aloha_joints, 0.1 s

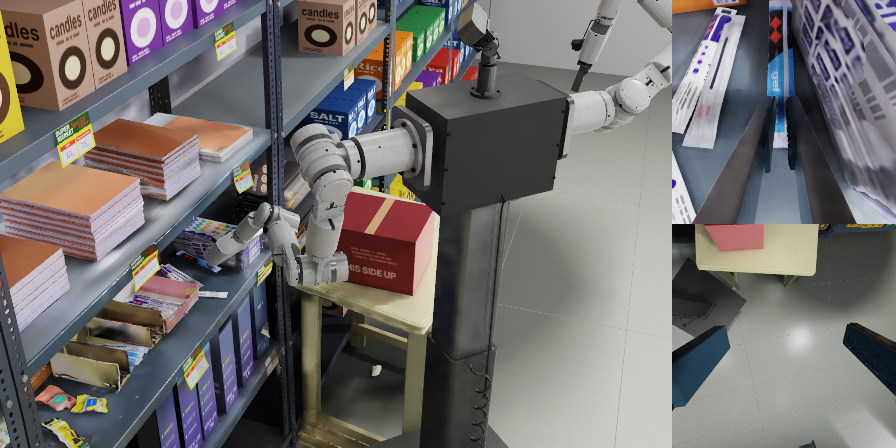R joints 46 22 11 -107 116 121 9, 260 -497 544, 28 2 -96, 61 -78 16, 94. L joints 64 94 -78 -63 27 59 -49, 557 494 36, 58 30 -75, 47 -88 0, 8. Torso joints 425. Base. Head 54 46. Camera -1432 1028 1348, 78 -36 -50, -42 -91 0
[1.114, 1.635, -1.357, -1.103, 0.476, 1.037, -0.851, 0.08, 0.805, 0.387, 0.184, -1.874, 2.026, 2.115, 0.165, 1.00, 0.425, 0.000, 0.000, 0.000, 0.948, 0.798]

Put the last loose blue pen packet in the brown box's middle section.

[1.128, 1.619, -1.362, -1.168, 0.434, 1.066, -0.802, 0.00, 0.805, 0.387, 0.184, -1.874, 2.026, 2.115, 0.165, 1.00, 0.425, 0.000, 0.000, 0.000, 0.947, 0.798]
